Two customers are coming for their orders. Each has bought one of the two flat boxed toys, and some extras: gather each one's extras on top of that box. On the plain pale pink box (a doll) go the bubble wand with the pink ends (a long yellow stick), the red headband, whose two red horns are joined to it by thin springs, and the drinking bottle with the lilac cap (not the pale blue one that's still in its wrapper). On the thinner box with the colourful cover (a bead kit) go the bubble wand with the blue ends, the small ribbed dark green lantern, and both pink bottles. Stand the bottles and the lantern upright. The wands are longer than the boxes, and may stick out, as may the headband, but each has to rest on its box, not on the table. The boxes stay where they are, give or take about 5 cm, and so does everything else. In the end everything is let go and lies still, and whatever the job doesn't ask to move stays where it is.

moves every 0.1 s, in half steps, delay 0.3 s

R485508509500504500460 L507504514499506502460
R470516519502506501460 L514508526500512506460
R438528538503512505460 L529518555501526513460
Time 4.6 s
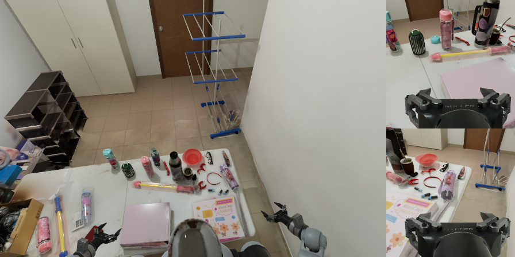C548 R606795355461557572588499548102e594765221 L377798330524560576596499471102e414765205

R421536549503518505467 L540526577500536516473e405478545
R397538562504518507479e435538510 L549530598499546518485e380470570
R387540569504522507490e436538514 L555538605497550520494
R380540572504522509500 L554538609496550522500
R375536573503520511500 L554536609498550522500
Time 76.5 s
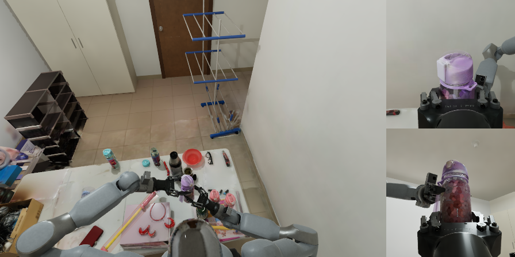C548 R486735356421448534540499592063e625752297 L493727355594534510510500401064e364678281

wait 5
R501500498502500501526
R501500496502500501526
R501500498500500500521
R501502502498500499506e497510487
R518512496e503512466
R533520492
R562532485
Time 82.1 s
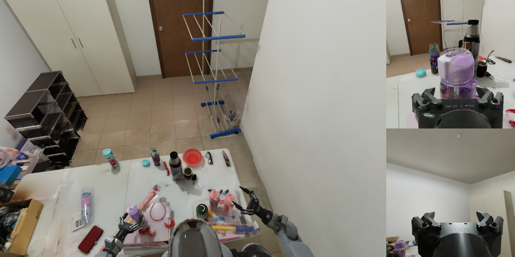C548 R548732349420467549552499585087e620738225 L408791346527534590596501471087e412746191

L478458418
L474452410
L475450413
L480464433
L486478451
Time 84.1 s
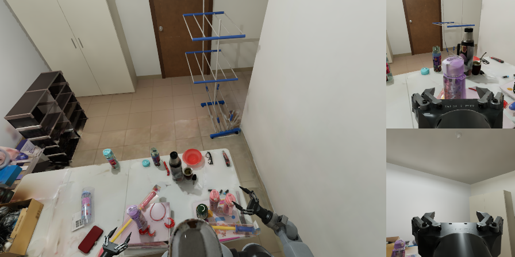C548 R548732349420467549552499585087e620738225 L401777319527534590596500471087e427725178

hold
hold
hold
hold
hold
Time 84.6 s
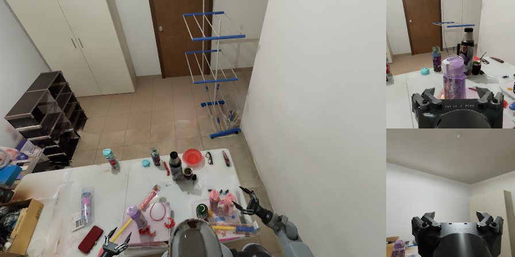C548 R548732349420467549552499585087e620738225 L401777319527534590596500471087e427725178

done
